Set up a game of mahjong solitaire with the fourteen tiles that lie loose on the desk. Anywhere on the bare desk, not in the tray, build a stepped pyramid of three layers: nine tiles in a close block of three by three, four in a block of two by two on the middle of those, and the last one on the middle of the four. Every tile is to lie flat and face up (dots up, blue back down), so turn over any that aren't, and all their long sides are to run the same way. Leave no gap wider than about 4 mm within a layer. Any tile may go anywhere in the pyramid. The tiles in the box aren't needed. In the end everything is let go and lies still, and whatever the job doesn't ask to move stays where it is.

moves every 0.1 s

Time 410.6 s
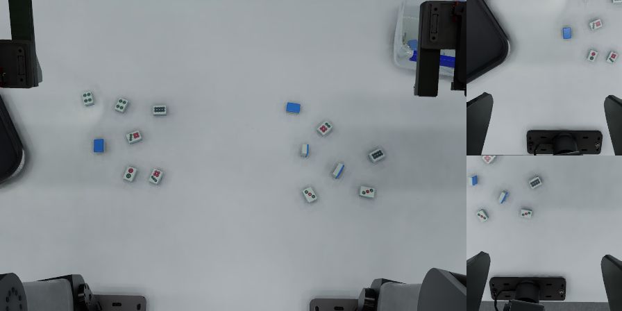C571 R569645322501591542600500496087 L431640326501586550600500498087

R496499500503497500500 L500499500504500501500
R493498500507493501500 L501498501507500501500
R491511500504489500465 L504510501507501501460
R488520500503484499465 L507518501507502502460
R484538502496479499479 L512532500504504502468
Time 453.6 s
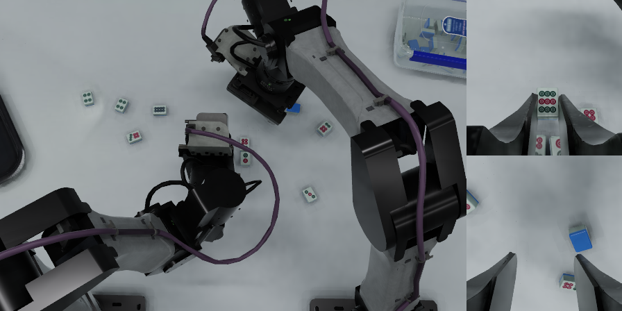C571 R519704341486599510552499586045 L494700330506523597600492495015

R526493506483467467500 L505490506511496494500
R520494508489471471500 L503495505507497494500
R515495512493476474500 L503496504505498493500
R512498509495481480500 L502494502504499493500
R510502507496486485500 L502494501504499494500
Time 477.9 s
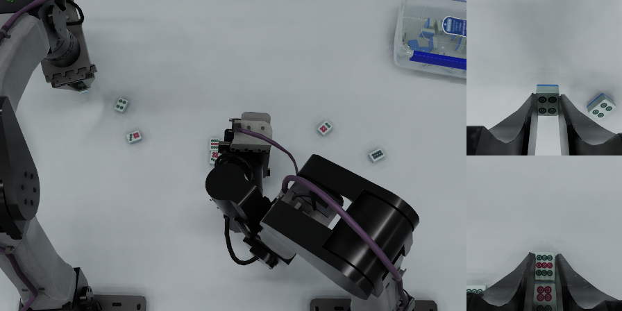C571 R505709336503522598600503496015 L433706354494596529597499526016

R502511497496499496507 L500486495
R502510497496499496500 L502497493498500500500
R501509498497499497500 L504502495500500500500
R499497499499499500500 L514502494
R496485501501499503500 L524502490500501499500
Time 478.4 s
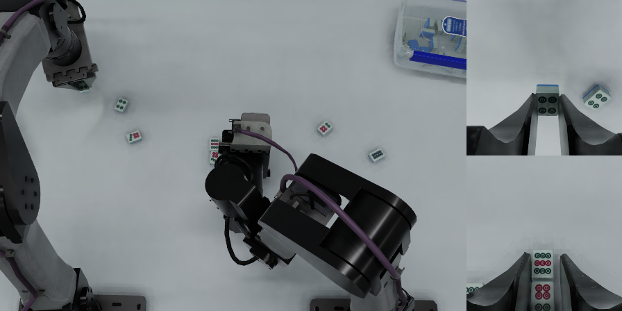C571 R506710336504522597600502496023 L436704353494596528597499524016

R501488502498500500500 L538501487501502498500
R505493502495502498500 L547500486502502498500
R516500496488505495500 L553501484502503498500
R527506489483508493500 L555501484502503499500
R542502484479515494523 L554501484502502499500
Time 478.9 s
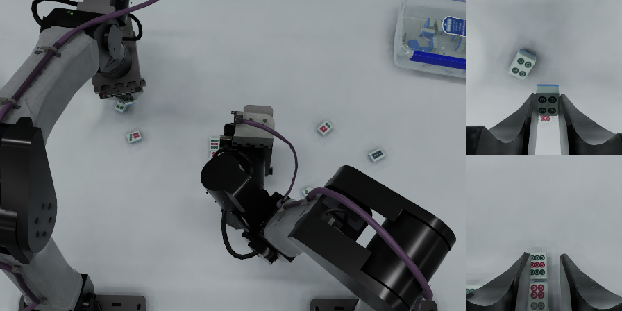C571 R508707335508529595600502492027 L458704347499596529599497514016

R552502480476520494523 L553501484502502499500
R555505476471522498514 L551504482499502500500
R556510471467522501500 L550508481497502501500
R557513468465522504500 L549508481497502502500
R555513466464522506500 L548507483497503502500
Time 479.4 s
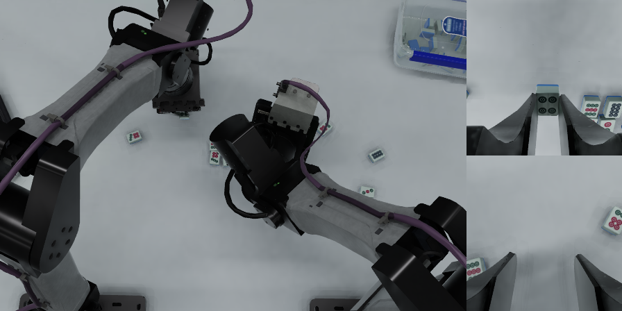C571 R524704332529554579593502464045 L482703340504595531600495503016

R552510465465522508500 L540508487497503502500
R548507465467522511500 L531510489496503502500
R546508463467522513500 L515517493497501503500
R545511462466522514500 L505523496497499503500
R541508463468522517500 L499525498497497503500
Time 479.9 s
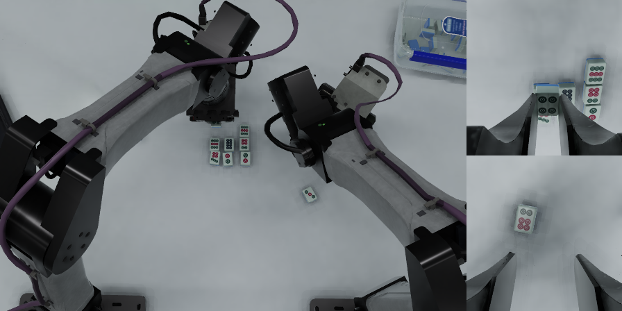C571 R542705329538578550579501439045 L493703337507595531600494496016

R537505464470523520500 L497527499498496503500
R534504466472520521500 L497525497497497503500
R532502468474518521500 L496523496497497503500
R527502472479514519500 L497520497497498503500
R522502475482510517500 L496519496497498503500
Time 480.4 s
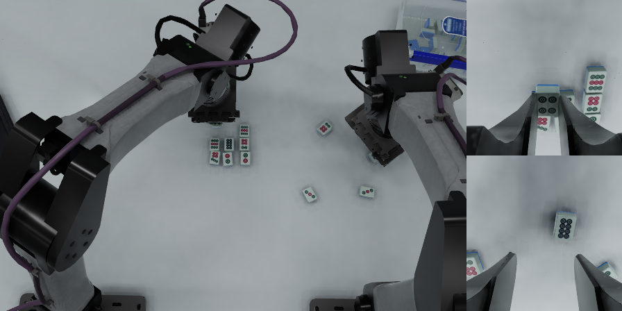C571 R561706325529594519553501415045 L494705338506595532600494498016

R513509479487506514500 L496518496497498504500
R507515485491504512500 L496518496497498504500
R499517489495502509500 L496519495496498504500
R496518494497502507500 L495519496496498503500
R496516492497501503500 L495518496496498503500
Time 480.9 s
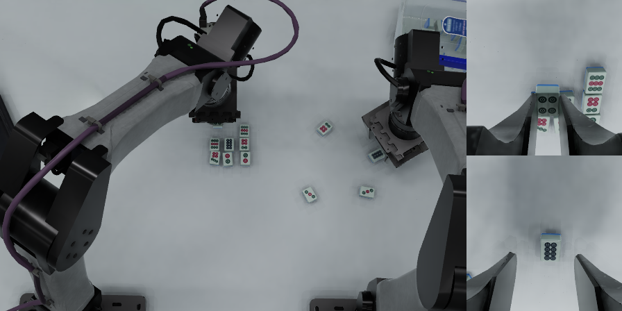C571 R565709325522597514547502412045 L494705338506595532600495498016

R497515490496501500500 L495518496496498503500
R497511487495501500500 L495518496496498503500
R499508486495501500500 L495518496496498503500
R499506485494501500500 L495518496496498503500
R499506484494501500500 L495518496496498503500
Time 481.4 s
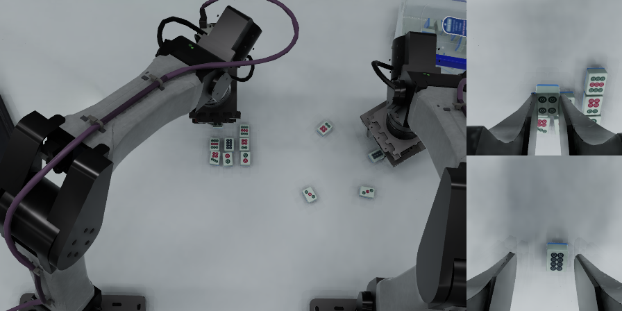C571 R565711327523596515546503411045 L494707337505595531600495498016

R499506484494501500500 L495515496497499503500
R499506484494501501500 L496509497
R499506483493501501500 L498503500
R498506483493500501500
R498506483493500501500
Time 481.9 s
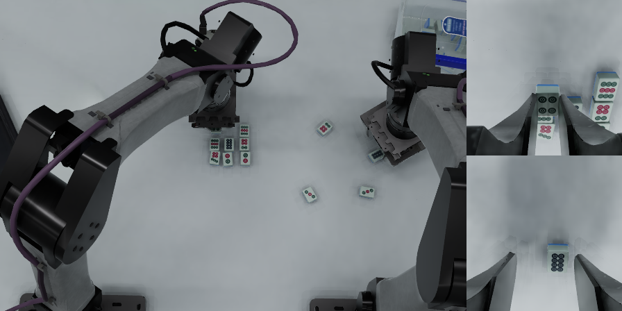C571 R565712327523596515546503411045 L493710336503596529600497499016

R498506483493501501500
R498506483493501501500
R499506483493501501500
R499506483493500501500
R498505483493500501500
R498505483494500501500
R499505483494500501500
R498505483493500501500
R498505483493500501500
R499505483494500501500
R499505483494500501500
R499505483493500501500
R498505483493501501500
R498505483494501501500
R499505483493500501500
R499505483493500501500
R498507480493500501500 L500503499499500500500
R498508477492500501500 L499505498498500501500
R498510474491500501500 L499509497497500501500
R498510474490500501500 L498510497497500502500
R498508476491500501500 L498510497497500502500
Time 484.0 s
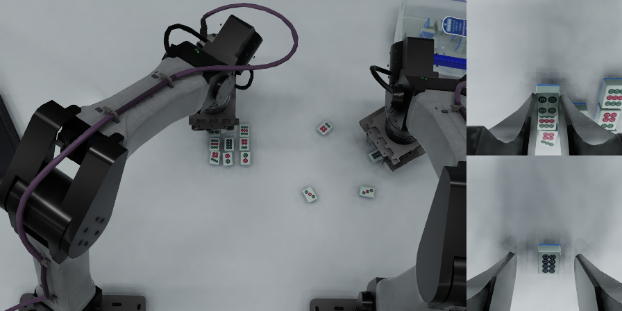C571 R565713325523596513546501411045 L492712336501596527600499499016

R498507478492500501500 L499508497497500501500
R498507479492500501465 L499504498
R498506480493500501465 L500501498
R498505481493500501479
R498505481493500501495
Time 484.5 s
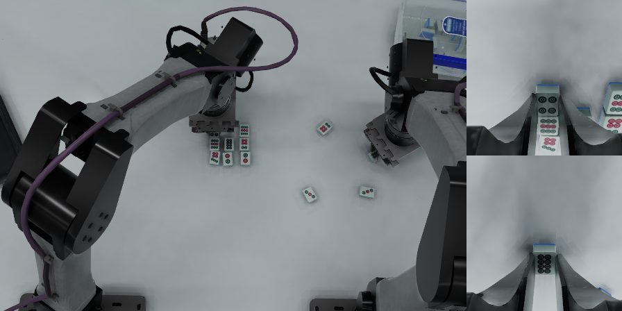C571 R565714324523597513546501411016 L492714335500597525600500499016

R498505481493500501495
R498505481493500501495
R499505481493500501504 L500500498499500500514
R499505482493500501500 L500500498499500500507
R499505483493500501500
R499504483493501501500
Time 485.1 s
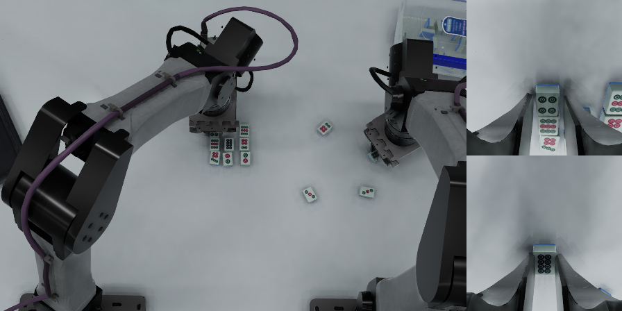C571 R565714324523597513546501411016 L492714335500597525600500499023

R499504483493501501500
R499504483493500501500
R499504483494500501500
R499504483493500501500
R498504483493500501500
R495491483494497500500 L503488503503500498500
R491478483494493500500 L505476506506500496500
R471470492496483500500 L495473502503507496500
R455462505501474499500 L485470499500514496500
R431470519504465502500 L465467505500522496523
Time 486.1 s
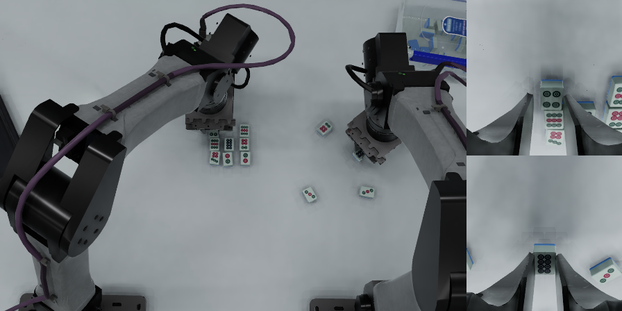C571 R554708325521597516561500421016 L490712336502597525600499494027

R418483522503460504500 L447467512501527497523
R414492518501458503500 L435473522504529497514
R413498515499457502500 L434478528508531497500
R414497516501457502500 L435487525505528498500
R414493519502457503500 L437493521502524498500
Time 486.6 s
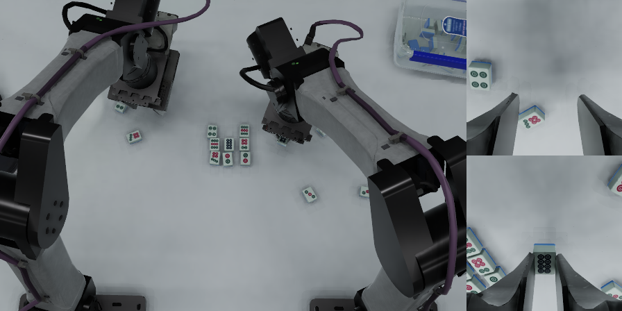C571 R520707331509596526594501465016 L461708345509597523596498473045

R422493514500462504500 L455503519503519498500
R430495507498466504500 L471513520505514498500
R451498507499476504500 L490518513504510500500
R468500510501484504500 L502517507503506502500
R489507507501493501500 L504510505503504501500
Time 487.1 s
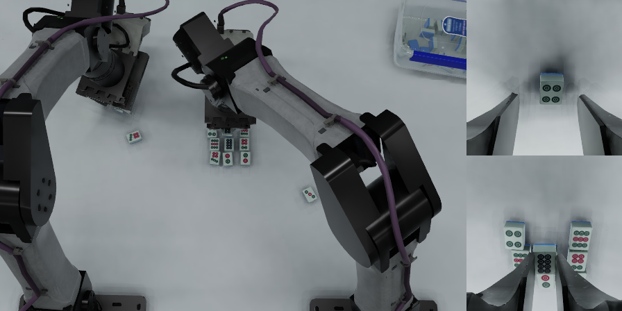C571 R498707335497596528600503498016 L449714347510597521594498466045

R499512504501500499500 L504503506503503501500
R501509503 L503499507504503500500
R503507502 L503499506503503500500
R502505501 L503499505503503500500
R501504501 L502499505503503501500
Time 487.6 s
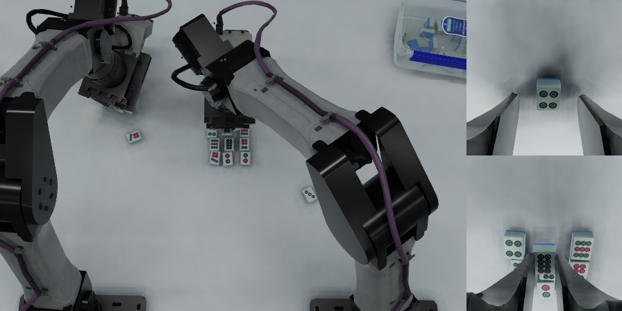C571 R498709336497595530600503498016 L450714347510597522594498466045

R502504501 L502499505503503501500
R502504500 L502499504502503500500
R502504500 L502499504502503500500
R502504500 L502499504502503500500
R502504500 L502499504502503501500
R502504500 L502499504502503501500
R502504500 L502499504502503501500
R502503500 L502499504502503500500
L502499504502503500500
L502499504502503500500
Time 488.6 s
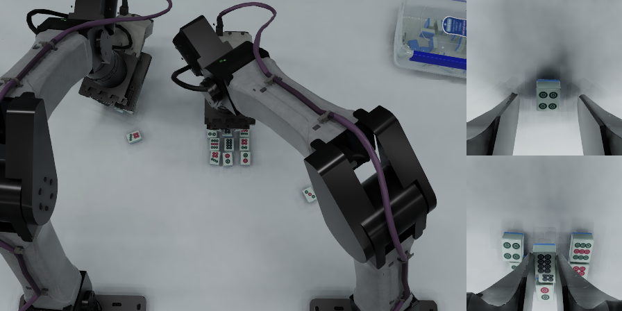C571 R498710336498596529600503498016 L450714348510597522594498465045

L502499504502502500500
L502499504502502501500
L502499503502502501500
L501499503
L500499503
L499499503
L499499503
L500499503
L499499503
L500499503
L499499503
R499502501 L499499503
R499504501 L500499503
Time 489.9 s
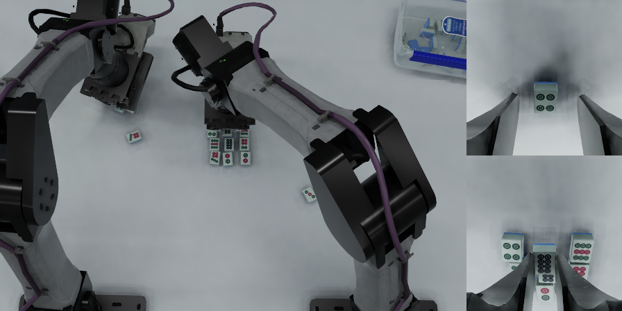C571 R498710336498596529600503498016 L451714348510597523594499465045

R499507501499500499500 L500499503
R499509501 L500499503
R500508500498500499500 L500499503
R500506500 L499499503
R500502501 L499499502
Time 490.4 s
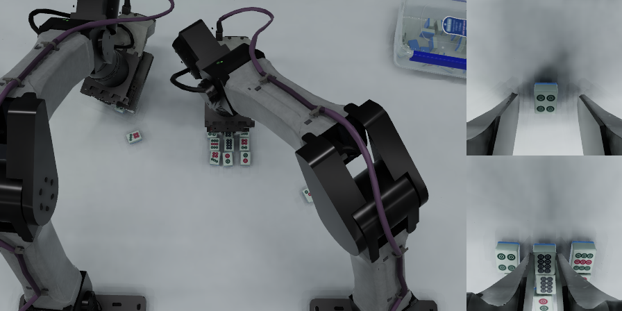C571 R498714336500596527600501498016 L451714348510597523593499464045

R499501501 L499499502
R499501500500499500514
R499501500500499500507
hold
hold
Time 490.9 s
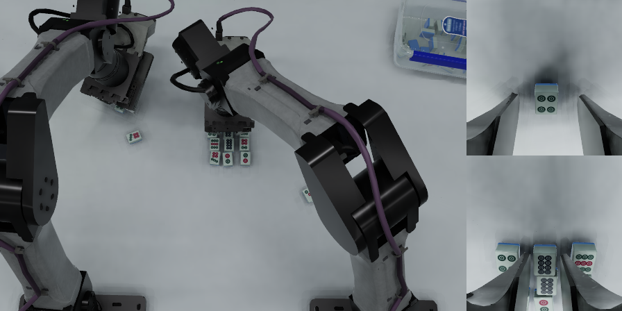C571 R498714336500596527600501498023 L451714348510597523593499464045

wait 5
R498487503503500502500
R496475505506500504500
R497468505506500503500
R499461506507501502500
R498456512515501503540
R495453518522502504540
